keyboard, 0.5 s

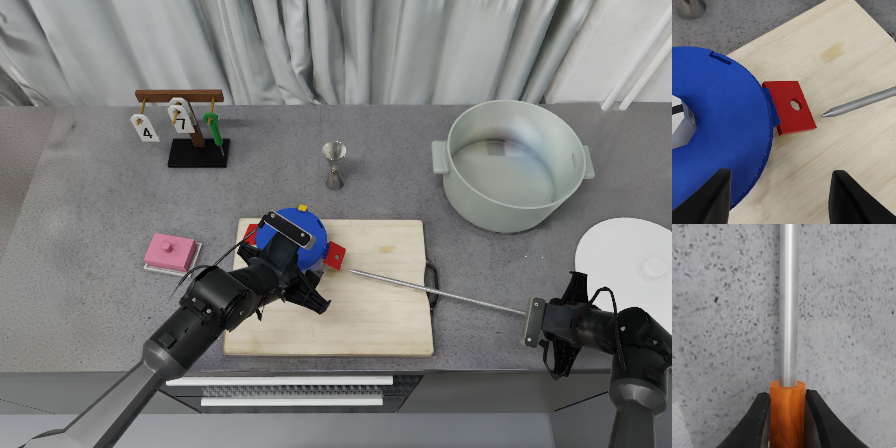R 348 798 256, -14 90 41, 24 -38 90, 16. L -58 709 311, 38 77 51, 80 0 -60, 44. Camera 870, -1 87 48, 100 1 0

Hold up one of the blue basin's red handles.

R> a16 r3 w6 x16 L> a4 f9 s2 i10 l8
